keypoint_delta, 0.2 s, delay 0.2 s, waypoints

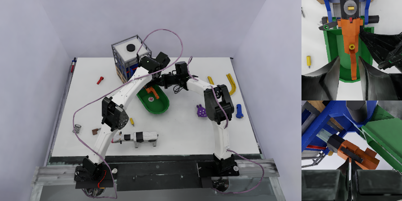R 31 856 644, -85 46 26, 15 68 -72, 0. L 8 802 590, -20 83 51, 87 -9 49, 33. Camera 981, 2 86 52, 100 -2 0

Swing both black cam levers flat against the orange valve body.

R500508501504504502504504502 L472474500538508482548510511
